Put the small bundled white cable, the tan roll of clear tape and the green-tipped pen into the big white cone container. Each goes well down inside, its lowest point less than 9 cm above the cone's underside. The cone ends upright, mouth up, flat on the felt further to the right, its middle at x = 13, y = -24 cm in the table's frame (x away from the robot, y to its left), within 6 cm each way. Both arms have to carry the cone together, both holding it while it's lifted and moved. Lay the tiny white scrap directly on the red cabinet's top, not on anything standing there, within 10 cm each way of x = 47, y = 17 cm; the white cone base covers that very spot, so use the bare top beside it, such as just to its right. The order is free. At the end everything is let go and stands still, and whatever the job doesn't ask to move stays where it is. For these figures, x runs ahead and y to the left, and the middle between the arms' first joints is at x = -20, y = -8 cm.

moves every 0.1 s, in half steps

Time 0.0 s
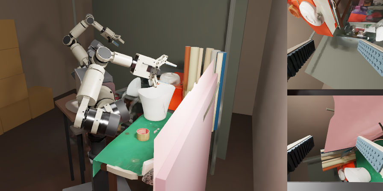C520 R534567497588535533467594489077e452583427 L459570749572563530439536570076e353560735

R500514522501500509500
R502530544500500515500
R503546568499498523500
R504560589500498532500
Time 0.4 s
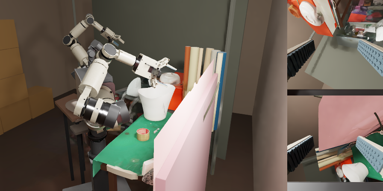C520 R534573506583545534456589489077e452576431 L459570749572563530439536570076e353560735

R503570596499500534500
R500574594499500536500e510418566
R495580590501504537500e511420575
R492584587501508537500
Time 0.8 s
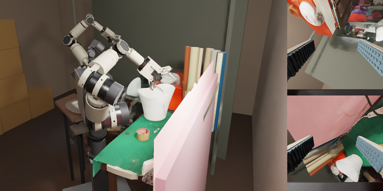C520 R533591530566567534431572491077e456556447 L459570749572563530439536570076e353560735

R488588579499508536500
R486592578501508535500
R482594573501512535500
R476596568499514536500e534454595
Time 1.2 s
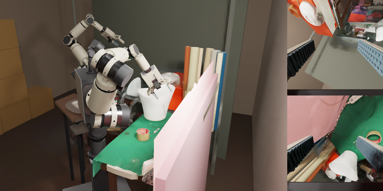C520 R530609545550581531415553497077e464545463 L459570749572563530439536570076e353560735

R471598564498516533500e532462599
R471600557498518532500
R466602553498518532500
R461602551498520533500
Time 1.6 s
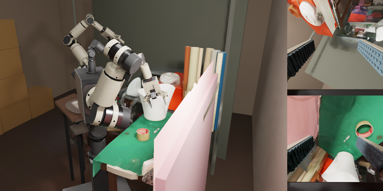C520 R522633561528592525404526512077e473538487 L459570749572563530439536570076e353560735

R454604546497522531500
R452606539494524528500
R453600533494522526500
R453594533495520524500
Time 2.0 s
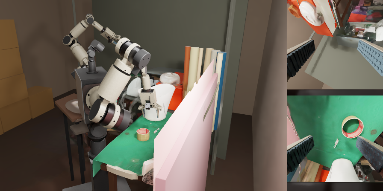C520 R512655570512597519404506528077e482540507 L459570749572563530439536570076e353560735

R465570523495516517500e524518572
R478546513496510511500
R489522506498506506500
R496504500
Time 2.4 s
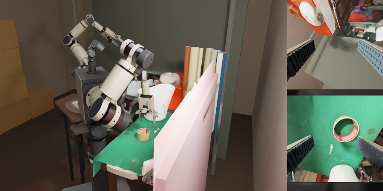C520 R508664573506598516406500535077e485542517 L459570749572563530439536570076e353560735

hold
hold
R504530501500500500477
R506560502500500500477
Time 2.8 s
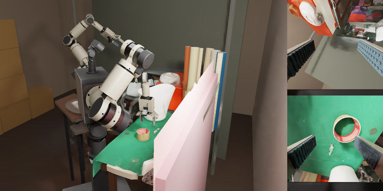C520 R508668574506598517406500535063e486544520 L459570749572563530439536570076e353560735

R506578502499500502465
R504582506499500502479
R502570505497500501484
R501556503498500499494
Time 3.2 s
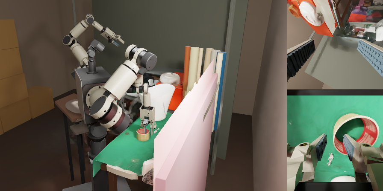C520 R509684575506598517406500535033e490550532 L459570749572563530439536570076e353560735

R500528500500500500467
R499506497497500501469
R500502500500500500482
R500500500500500500494
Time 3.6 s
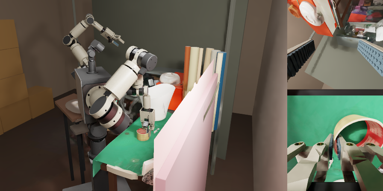C520 R509686575506598516406500535007e491552535 L459570749572563530439536570076e353560735

R500500500500500500504
hold
hold
hold
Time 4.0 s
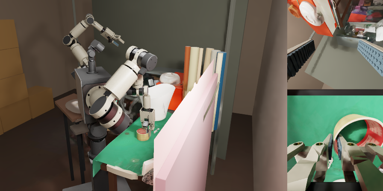C520 R509686576506598517406500535009e491552535 L459570749572563530439536570076e353560735

hold
R501500498500500500491
R500500500500500500491
R500500500500500500494
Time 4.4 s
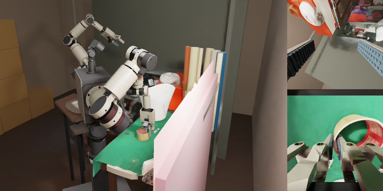C520 R510686575506598517406500535007e490551533 L459570749572563530439536570076e353560735

R500500500500500500494
R500500500500500500494
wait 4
R499472497
R500444496503500499494
R501410503508500497494
R502386507508500497494
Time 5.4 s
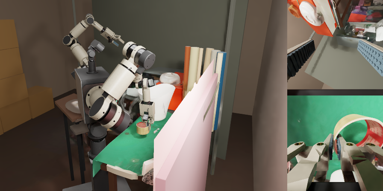C520 R509674575507598518406500535007e488546524 L459570749572563530439536570076e353560735

R507384537510500495494
R512390563515500495494
R512394569514500497494
R512396573512500496494
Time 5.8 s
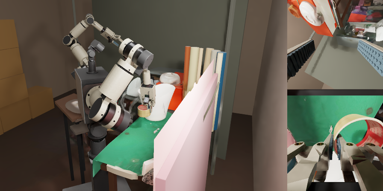C520 R512646587510596528406500535007e485541513 L459570749572563530439536570076e353560735

R514400579513500494494
R514404580512502496494
R515422594510502495494e512512541
R518438608510500495494
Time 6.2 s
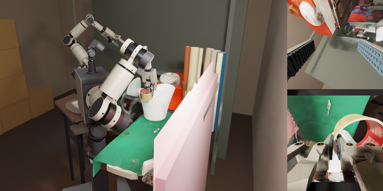C520 R516627607514592536407500536007e485543520 L459570749572563530439536570076e353560735

R515460615510498497494
R518478623510500497494
R516504618508500497494
R518518614508500497495e495558599
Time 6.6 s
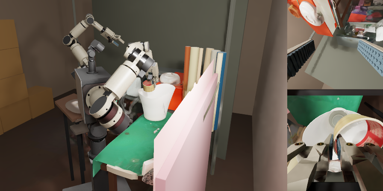C520 R520623633517589542407500536007e488552539 L459570749572563530439536570076e353560735

R516546590
R514572568
R516582553
R512590541
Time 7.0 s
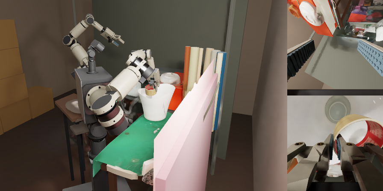C520 R524638648517588544407500536007e490565553 L459570749572563530439536570076e353560735

R511592537
R510592536
R507584526
R499572519
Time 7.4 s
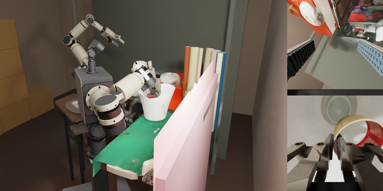C520 R527656655518588543407501536007e495577560 L459570749572563530439536570076e353560735

R499568514
R496570511
R499570508
R497568507
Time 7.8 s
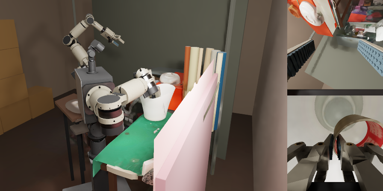C520 R527671657518588543407501536007e501587562 L459570749572563530439536570076e353560735

R497560507
R495552507
R497528503
R497506501
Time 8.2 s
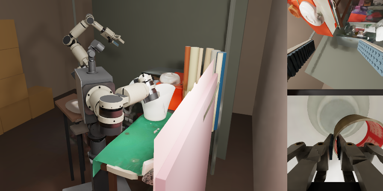C520 R527679659517589543407500536007e504594563 L459570749572563530439536570076e353560735

hold
hold
R500502500500500500516
R500502500500500500516
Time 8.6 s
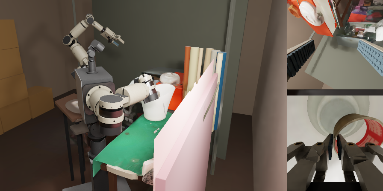C520 R527679659517589543407500536014e504594563 L459570749572563530439536570076e353560735

R500500500500500500512
hold
hold
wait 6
R500474496
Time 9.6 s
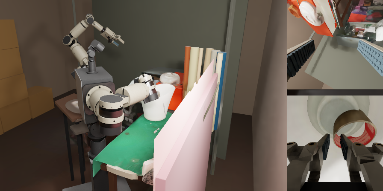C520 R527678658517589543407500536021e504593562 L459570749572563530439536570076e353560735

R499450491
R502426490
R503410488502498501500
R500408483
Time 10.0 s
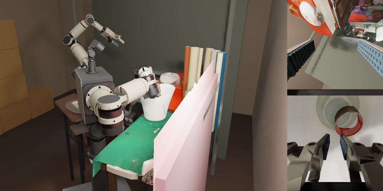C520 R526662656516589544407500536021e504583558 L459570749572563530439536570076e353560735

R499408480e476434478
R493402469e469422469
R488394454
R483398446
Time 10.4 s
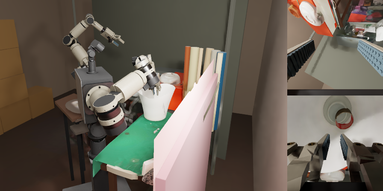C520 R524641647516589544406499535021e499567550 L459570749572563530439536570076e353560735

R480404443
R469432426498508499500e451418438
R459462413494516500500e430418438
R459490402490520498500
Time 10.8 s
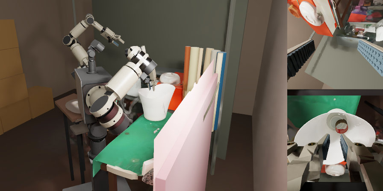C520 R516629632518590540409500541021e491553538 L459570749572563530439536570076e353560735

R451514399489520500500
R465538403489520500500
R479556410489520502500e446474473
R504570429487510506506e486494492
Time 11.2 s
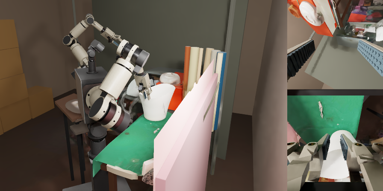C520 R508639609521594528416503555022e481544529 L459570749572563530439536570076e353560735

R523580451491500507506
R531588465492500510509
R539590472490500509506
R540590475490498509508
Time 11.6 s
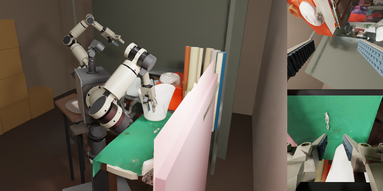C520 R516659602515596522416501554032e490549532 L459570749572563530439536570076e353560735

R538586474493498508505
R529566481495500507505
R518544486496500505500
R509522493
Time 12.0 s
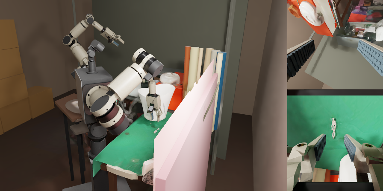C520 R521671598511598518416499554037e498555535 L459570749572563530439536570076e353560735

R503504499
hold
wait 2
R503526503500500500494
R506550507498502499494
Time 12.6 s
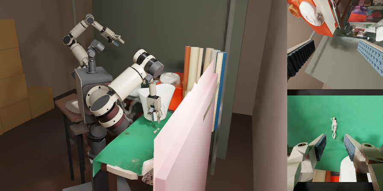C520 R522675599511598518416499554034e500557537 L459570749572563530439536570076e353560735

R507562509497502501487
R508568512497500501491
R506556507498500499495
R502542505
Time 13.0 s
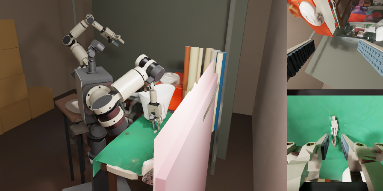C520 R524687601511598517416500555024e501564544 L459570749572563530439536570076e353560735

R503522503
R500504500
hold
hold
R500502500502502501500
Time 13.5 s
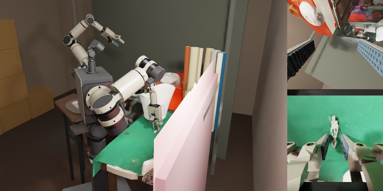C520 R524689601511598517416500555024e502566545 L459570749572563530439536570076e353560735

R501504503
hold
R500504500
R500504500
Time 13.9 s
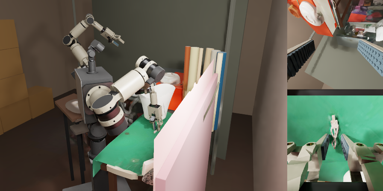C520 R524690602511598517417500555024e502566546 L459570749572563530439536570076e353560735

hold
R500502500
R500502500
R498502499
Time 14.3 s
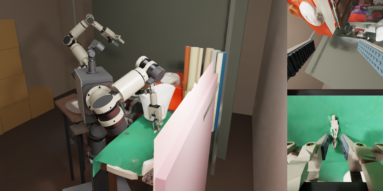C520 R524690602511598518417500555024e502566546 L459570749572563530439536570076e353560735

R500502500
R500500500
hold
R500498500
R500496500
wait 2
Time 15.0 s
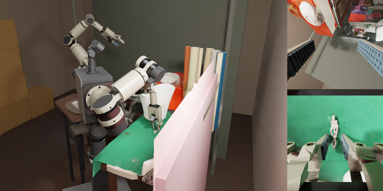C520 R524690602511598517417500555024e502566546 L459570749572563530439536570076e353560735

hold
R500500500500500500477
R500500500500500500477
R500500500500500500488
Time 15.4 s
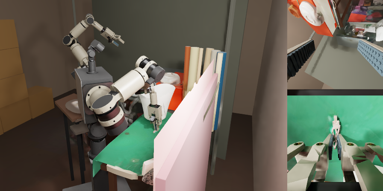C520 R524690602511598517417500555008e502566545 L459570749572563530439536570076e353560735

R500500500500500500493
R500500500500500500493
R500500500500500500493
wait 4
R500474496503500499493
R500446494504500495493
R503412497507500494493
